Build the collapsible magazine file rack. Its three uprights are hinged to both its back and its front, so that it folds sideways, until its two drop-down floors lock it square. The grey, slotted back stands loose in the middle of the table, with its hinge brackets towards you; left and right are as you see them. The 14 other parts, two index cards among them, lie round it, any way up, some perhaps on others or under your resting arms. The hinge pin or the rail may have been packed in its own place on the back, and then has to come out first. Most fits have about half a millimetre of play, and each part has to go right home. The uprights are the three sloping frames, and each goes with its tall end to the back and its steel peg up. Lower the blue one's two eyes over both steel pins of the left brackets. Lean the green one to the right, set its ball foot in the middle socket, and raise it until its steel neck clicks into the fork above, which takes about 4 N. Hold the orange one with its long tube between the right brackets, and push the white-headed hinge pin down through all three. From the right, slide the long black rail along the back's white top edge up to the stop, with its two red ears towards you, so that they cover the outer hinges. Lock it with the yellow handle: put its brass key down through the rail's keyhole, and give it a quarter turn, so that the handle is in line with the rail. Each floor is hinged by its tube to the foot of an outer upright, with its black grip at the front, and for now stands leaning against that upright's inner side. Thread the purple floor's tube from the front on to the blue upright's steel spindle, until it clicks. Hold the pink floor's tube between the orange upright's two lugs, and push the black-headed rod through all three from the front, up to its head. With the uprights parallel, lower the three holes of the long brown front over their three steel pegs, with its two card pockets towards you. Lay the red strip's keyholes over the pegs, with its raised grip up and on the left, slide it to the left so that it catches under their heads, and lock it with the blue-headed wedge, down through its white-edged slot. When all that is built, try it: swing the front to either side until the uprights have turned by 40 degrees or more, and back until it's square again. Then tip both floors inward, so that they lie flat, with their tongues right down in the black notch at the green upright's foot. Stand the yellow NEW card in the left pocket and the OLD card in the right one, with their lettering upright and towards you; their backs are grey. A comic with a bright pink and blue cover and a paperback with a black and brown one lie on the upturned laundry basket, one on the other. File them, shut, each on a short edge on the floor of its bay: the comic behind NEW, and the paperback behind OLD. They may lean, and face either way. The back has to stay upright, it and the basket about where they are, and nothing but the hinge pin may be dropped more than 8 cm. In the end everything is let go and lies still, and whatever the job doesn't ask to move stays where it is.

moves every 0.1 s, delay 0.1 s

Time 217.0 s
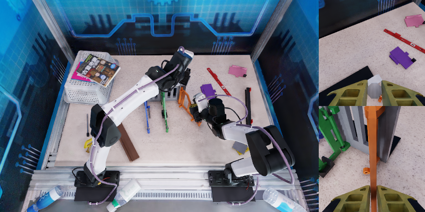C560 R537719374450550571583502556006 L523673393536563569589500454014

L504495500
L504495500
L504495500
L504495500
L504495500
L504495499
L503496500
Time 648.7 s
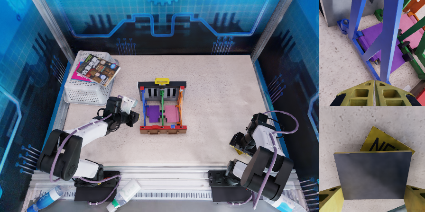C560 R594735323501600500582499442061 L469724363557568546580467450000

R501491503 L490506495499498502500
R501491503 L491506495498498502500
R501492502 L491506495498498502500
R501494501 L491504496
R500497500 L491504496
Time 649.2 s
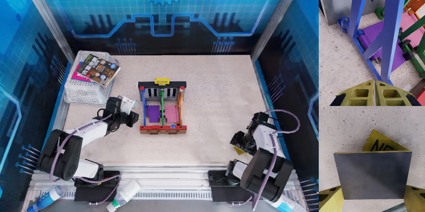C560 R594733324501600501582500442061 L468724363557569545580467450000

L491504496
L491504496
L491504496
L493504496
L495504497
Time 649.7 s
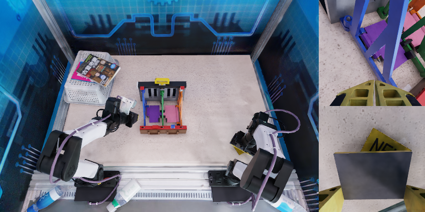C560 R594732324501600501582500442061 L467725362556569546581467451000

L497503499
L497502500
L498501500
L498501500
L498501500
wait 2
R482493505502500508490 L509492488502510497500
R464485510505500517490 L519483475504520493500
R443476519510499528490 L534462464511532487540
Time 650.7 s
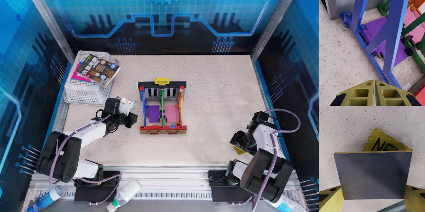C560 R591731325497600502582504443061 L468723360559568543578467446000

R429471523513499536490 L545446458516541482540
R420471524514498541490 L556445459520546479540
R417472523514497544490 L563450462521550478540
R416470521515497546490 L569460472521550477534
R417467520516497547490 L571462484523550475514
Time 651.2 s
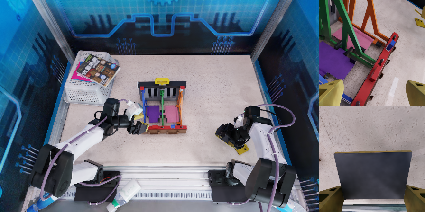C560 R563720333451585517573551454061 L486708347589543512528469409080

R420469517515495547490 L571472493521545476500
R423470514513492546490 L569478497519541477500
R433474512512490541490 L561486499514531482500
R442476510512489536490 L553493499510522487500
R457479510511491528490 L540497495506513491500
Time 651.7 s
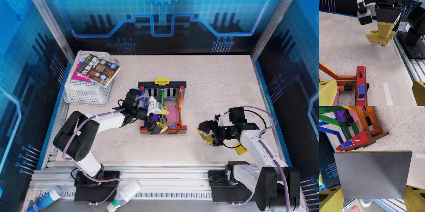C560 R541715335419556518548581466061 L507706347595527481486481403080

R468482509510492522490 L532500493503508494500
R481486508508495515490 L521500495501505496500
R489490505506497510490 L514499499500503498500
R493494502505497507490 L510499502
R495497499503497506490 L509500502
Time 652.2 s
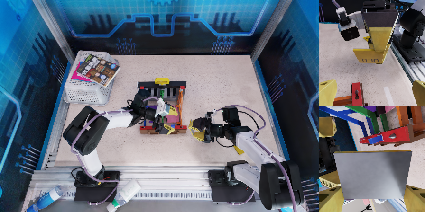C560 R534711338411542518537589473061 L513706345594524477480485403080

R495499497503497505490 L508501502
R496500497502497505490 L508501501
R496500497502497504490 L508501501
R496500497502497504490 L508501501
R496500497502497504490 L508501501
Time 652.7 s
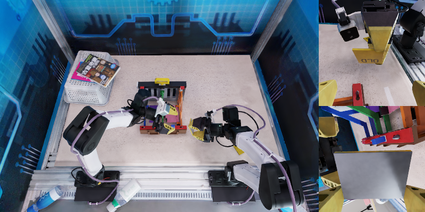C560 R534711338411541518536589473061 L513706345594524477480485403080

R496500497502497504490 L508501501
R496500497502497504490 L507502501
R496500497502497504490 L505502500
R496500497502497504490 L502501500
R497500497502498503490
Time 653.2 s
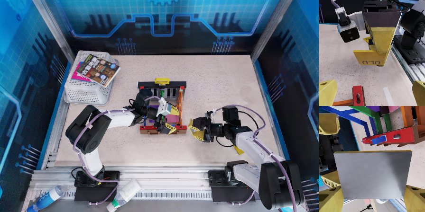C560 R533711338410540517535590474061 L515706346594524476479484403080

R498500498502498502490
R499499500502499502490
hold
hold
hold
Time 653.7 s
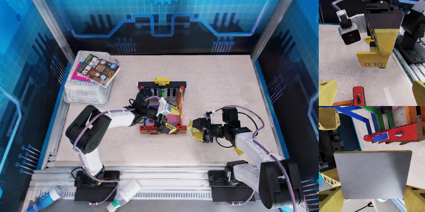C560 R533711337409538516534591475061 L515706346594523476479485403080

hold
hold
hold
hold
hold
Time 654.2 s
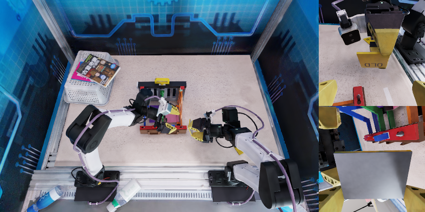C560 R533711338409538516533591476061 L515706346594523475479484404080

R504500500490504501490
R507499499480507502490
R510500499469510504490
R512499501461513506490
R511498503458514508490
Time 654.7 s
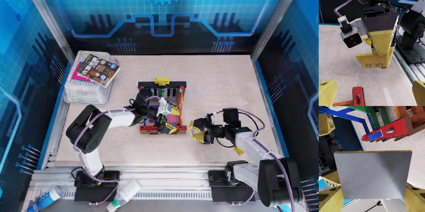C560 R535712337409538515528584454061 L515706346594523475479484404080

R510498502456513509490
R510499501455513509490
R510499502455514509490
R510499501455514509490 L505502503512494499500
R510500500454514509490 L509504506524488499500
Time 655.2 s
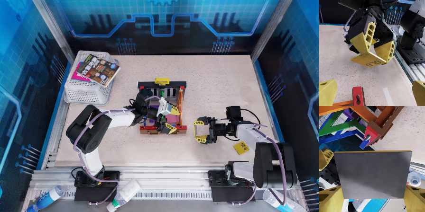C560 R539715339408536512510553416061 L515706346594523476478486403080

R511499500453515508490 L514508503538480500500
R511497499452515507490 L514511500547474500500
R511495498452515506490 L514506496554471499500
R511494498451515506490 L514497498559470497500
R510493497450515507490 L516493498556472494500
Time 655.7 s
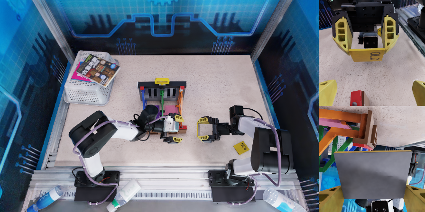C560 R544716341407536511490506401061 L524716336595531502493529405080

R510493496450516508490 L518492498551474492500
R510495496451515509490 L521503503538479493500
R510496497452515511490 L520513506527483496500
R509500498457513512490 L516505515517487496500
R508503497462512512490 L517492521511490495500
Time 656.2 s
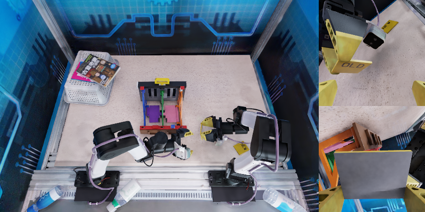C560 R548719342406532511474455414061 L536725328594524523502565424080

R506503496470509510490 L510483521508491494500
R504501496476507509490 L503486517506493495500
R502497496482504507490 L497494513504493498500
R501494496486503505490 L495497512504493499500
R500491496488502504490 L495496511504494499500
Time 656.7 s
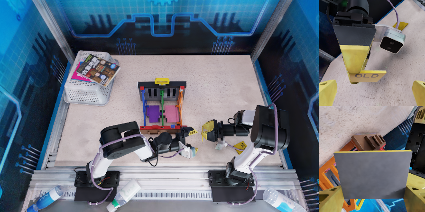C560 R550722342405529512473441424061 L539723330595519525506567426080

R500491497489502504490 L495496512504494499500
R500491496489502504490 L495496512503494499500
R500491496489502504490 L495496511503494499500
R500491496489502503490 L496496511503494499500
R500491496489502503490 L496496510503494499500
R501492496489502503490 L496496511503494499500
R501491496490502503490 L495496511503494499500
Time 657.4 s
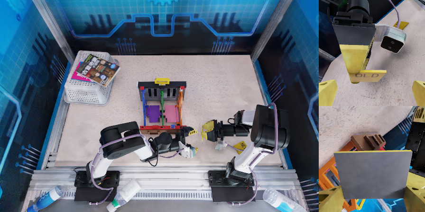C560 R549722342405528512473441424061 L539723330595519525506568426080

R500491496490502503490 L495496512503494499500
R500491496490502503490 L495496511503494499500
R500492496490502503490 L495496511503494499500
R500492496490501503490 L496496511503494499500
R500491496491501503490 L495496511503494499500
R500491496491501503490 L496496511503494499500
R500492496491501503490 L496496511503494499500
R500491496491501503490 L495496511503494499500
R500491496491501503490 L495496511503494499500
R500492496491501503490 L495496511503494499500
R500491496491501503490 L495496511503494499500
R500491496491501503490 L496496511503494499500
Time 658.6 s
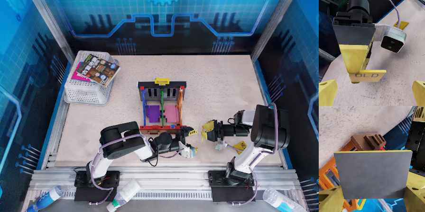C560 R550722342405528512473440425061 L539723330595519526506568427080

R500491496491501503490 L496496509503495499500
R500492496491501503490 L496497507502496499500
R500492496491501503490 L497497506502497499500
R500492495491501503490 L497497505502497499500
R500493495491501503490 L497498505501497499500
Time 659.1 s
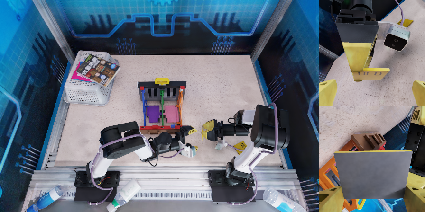C560 R550722343405528512473440425061 L538722331594518529509569428080

R500493495491501503490 L497498505
R500493495492501503490 L497499504
R500494495492501503490 L497499504
R500494495492501503490 L500499506
R500494495491501503490 L503500507
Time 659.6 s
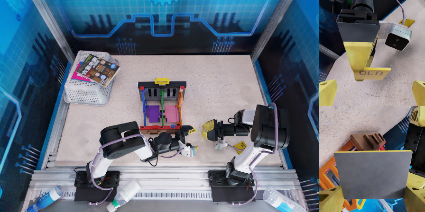C560 R550721343405528512473439425061 L538722331594518529509569428080

R500494495491501503490 L506500509502498500500
R500494495491501503490 L508501510
R500494495492501503490 L508502510
R500494495492501503490 L507504510
R499495495492501502490 L504505508
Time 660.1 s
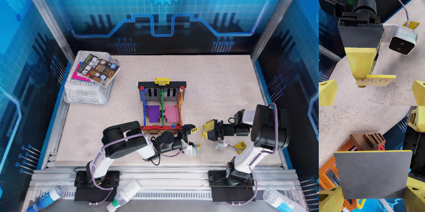C560 R550721343405528512473439426061 L542720333594515529511570430080

R499495495492501502490 L501506507500498502500
R499495495492501502490 L498507506500498503500
R499495495493501502490 L498508506500498503500
R499495495493501502490 L498506506500498503500
R499496495492501502490 L498506506500498502500
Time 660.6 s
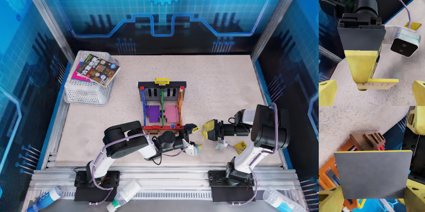C560 R550721343405528512473439426061 L543721333594515529511570430080

R499495495492501502490 L498506506500498502500
R499495495493501502490 L498506505500498502500
R499496495493501502490 L498505506500498502500
R499496495493501502490 L498504506
R499495495493501502490 L498504506
R499496495493501502490 L498504506
R499496495493501502490 L498504506
R499496495493501502490 L498504505
R499496495493501502490 L498503504
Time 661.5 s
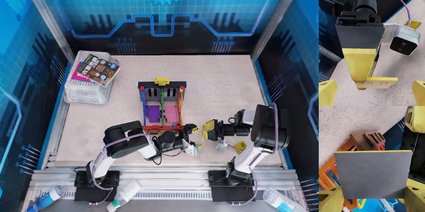C560 R550721343405528512473438426061 L543721334594515530511570430080

R499496495493501502490 L499503503
R499496495493500502490 L499503502
R499496496494500501490 L499502502
R500497497496500501490 L499502502
R500498499 L499502502
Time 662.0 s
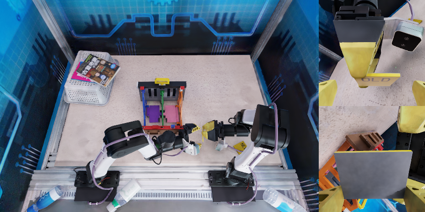C560 R550720342404527511474434429061 L543722334594516530511571430080

L499502502
L499502501
L499502501
hold
hold
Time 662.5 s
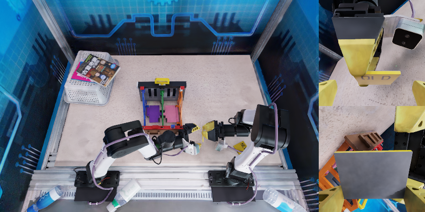C560 R550720341404527511474434430061 L542722334594516531511571430080

hold
hold
hold
hold
L502501501
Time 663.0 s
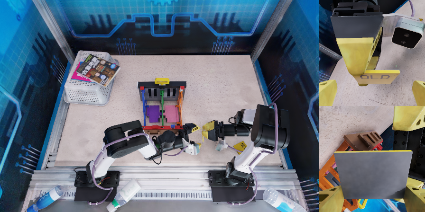C560 R550720341404527511474433430061 L543722335594516531511570430080

L504502502
L506502503
L506501503
L506501503
L506500502499499500500
L507501502
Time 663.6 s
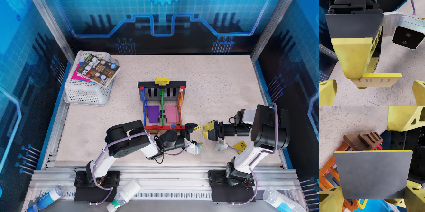C560 R550720341404527511474433430061 L545723336594517531511570430080

L507501502
L505501501
L503502499
L501501498
L501500498
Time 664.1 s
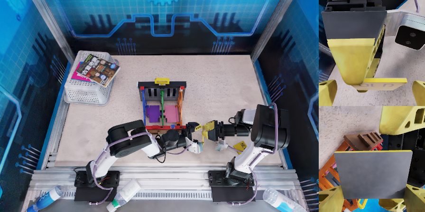C560 R550720341404527511474433430061 L546723337593517532511570430080

L501499498
L501499498
L501499498
L501499498
L501499498
L501499498
L501499498
L501499498
L501499498
hold
L501500500
L502500500
L502501500
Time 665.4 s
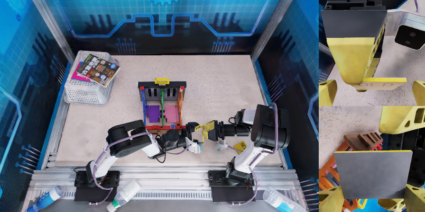C560 R550720341404527511474433430061 L546723337593517532512570429080

L502502500
L502503500
L502503500
L501502500501500500486
L501502500501500500486
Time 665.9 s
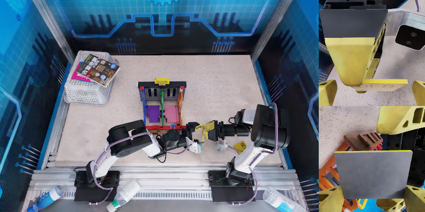C560 R550720341404527511474433430061 L547724337593517532512570429071

L500501500501500500493
hold
hold
hold
L501499500501500500490
L501499500501500500490
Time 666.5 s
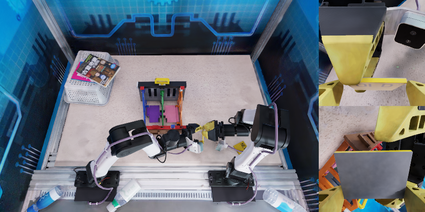C560 R550720341404527511474433430061 L546724337593517532512570429060

L501500500501500500494
hold
hold
hold
L501500500501500500487
L500499500501500500487
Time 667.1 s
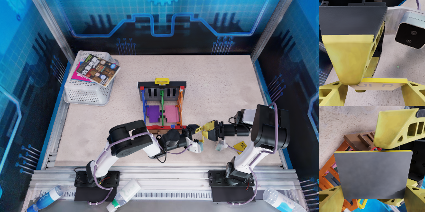C560 R550720341404527511474433430061 L547724337593517533512570429052

L500499499501500500492
L500499500501500500493
L500499500501500500493
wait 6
R500500500500500500520
R500500500500500500520
R500500500500500500514
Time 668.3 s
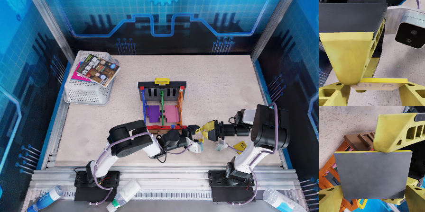C560 R550720341404527511474433430079 L547724337593517533512571430051

hold
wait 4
R509497495501498499500
R518494491502496499500
R526491491500497499500
R526489488497497499500
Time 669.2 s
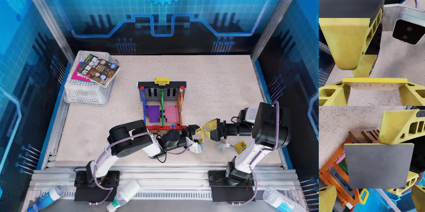C560 R557719343405527514471436429079 L547724337593517533512571430051

R520484486496497500500 L494500500491491500490
R515481486496496501500 L488501501482482501490
R506485486495495501500 L482497498474475500490
R500490487495495501500 L477489498471470498490
R497495488494495501500 L475480499471468495490
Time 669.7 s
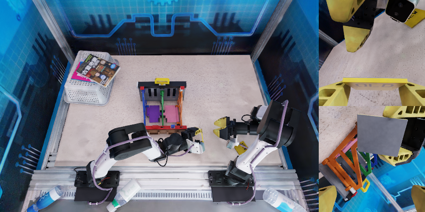C560 R562714343405527515471437428079 L545725334586525544523557421051

R497497489495496501500 L473480501472467494490
R497498491495497501500 L469487501472466495490
R497498491495497501500 L467492501473465496490
R498498491495497500500 L465492501475464496490
R498498491495497500500 L465489502477464495490
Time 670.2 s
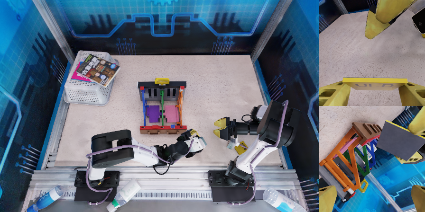C560 R562714342405526514471436428079 L539718330569537562555529422051

R498499491495497500500 L462487505480462494490
R498498492495497501500 L458489506481462494490
R498498492495497501500 L454493508483461495490
R498498492495497501500 L450495508485461496490
R498499492496497500500 L448495511487460496490
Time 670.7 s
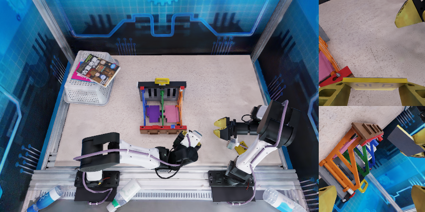C560 R562714342405526514472436428079 L531715330544550575584506446051

R498499492496497500500 L447494512488460496490
R498499493496498500500 L448493515491461497490
R498499494497498500500 L449495519494462499490
R498499494497498500500 L454504524497467502490
R498499494497498500500 L456515531499470506490
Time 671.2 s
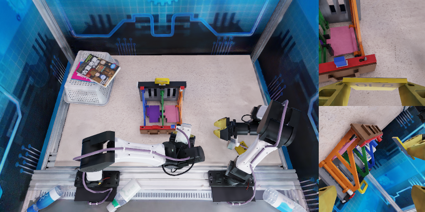C560 R562714342404526513472435429079 L523711333519558579598488485051

R498499494497498500500 L463522529501480509490
R498499494497498500500 L472521524502488510490
R498499494497498500500 L479511515502494508490
R499499496 L482506510503496508490
R499499497 L483504507503497507490
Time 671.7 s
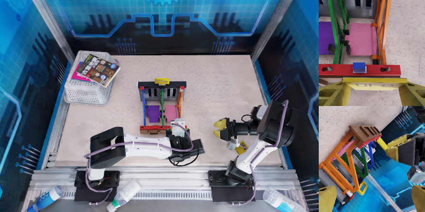C560 R562714341404527512473434430079 L518717341506560580600490500051

R499499498 L483504506503497508490
R499499498 L483504506503497508490
L482505506503497508490
L482505506503497508490
L482505506502497508490
L482505506502497509490
L482505506502497509490
L482505506502497509490
L482505506503497509490
L482505506502497509490
L483504505502497508490
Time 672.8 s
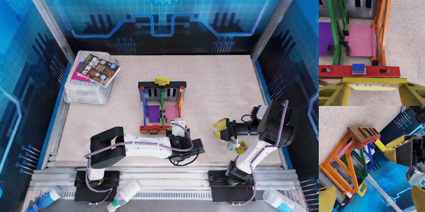C560 R562714340404527511474433430079 L518717341506560580600490500051

L484504504502498507490
L484504504502498507490
L484504504502498507490
L484504504502498508490
L485503504502498507490
L487503503501498506490
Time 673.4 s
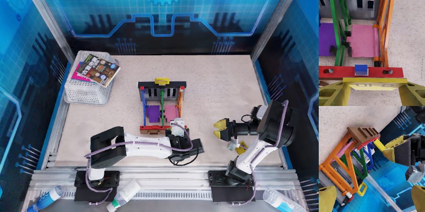C560 R562714340404527511474433430079 L517717342505559581600491501051

L488503502501498506490
L488503502501499506490
L489503502501499506490
L489503502501499506490
L489503502501499505490
L487504503501498507490
L484504503501498508490
L485504503501498508490
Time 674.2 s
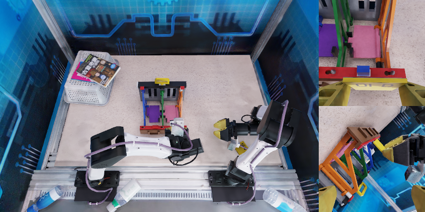C560 R562713340404527511474433430079 L516717342504559581600492501051

L486504503501498508490
L490503502501499506490
L493502501500499504490
L494501501500499503490
L494501501500499503490
L493502501500499503490
L493502501500499503490
L494502501500499503490
L493502501500499503490
L493501501500499503490
L494502501500499503490
L494502501500499503490
L494501501500499503490
L494502501500499503490
L493502501500499503490
L494501501500499503490
L493501501500499503490
L494502501500499503490
L494502501500499503490
L494501501500499503490
L494501501500499503490
L494502501500499503490
L493502501500499503490
L493502501500499503490
L494501501500499503490
L493502501500499503490
L493502501500499503490
L493502501500499503490
L493503502501499503490
L493505502501499504490
L492506503501500504490
L492507504501500504490
